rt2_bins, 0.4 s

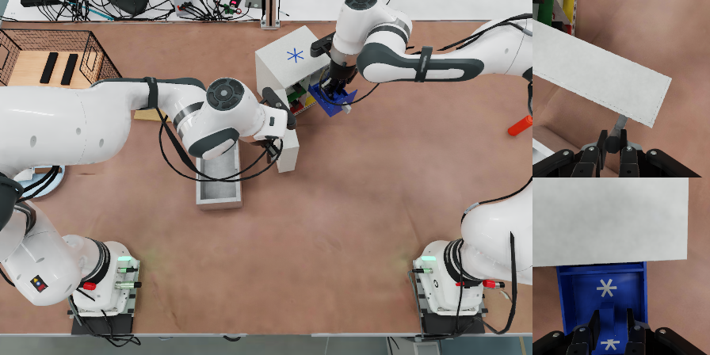R 531 -198 154, -1 -2 -100, 53 -85 2, 32. L 319 21 207, 16 -25 -96, -82 -57 1, 17. Camera -90 27 1044, 34 0 -94, 0 -100 0

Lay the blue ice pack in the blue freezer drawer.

0 128 128 128 128 128 128 165 128 128 128 128 128 128 255
